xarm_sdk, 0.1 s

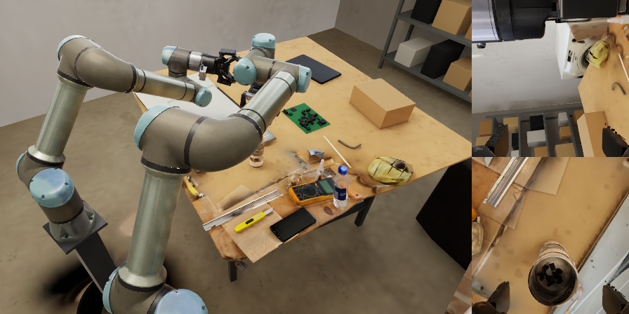R 677 6 235, -1 0 -100, -27 96 0, 88. L 759 148 355, 50 -85 -13, 0 14 -99, 87. Camera -129 -574 993, 54 47 -69, 65 -76 0
right.set_servo_cartesian([676.9, 5.9, 235.2, 179.8, -0.3, -164.6])
right.set_gripper_position(850)
left.set_servo_cartesian([759.2, 147.9, 355.0, -97.2, 4.2, -150.0])
left.set_gripper_position(847)

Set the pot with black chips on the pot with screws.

right.set_servo_cartesian([676.6, 6.7, 246.9, 179.8, -0.2, -164.6])
right.set_gripper_position(849)
left.set_servo_cartesian([759.4, 148.0, 354.9, -97.2, 4.2, -150.0])
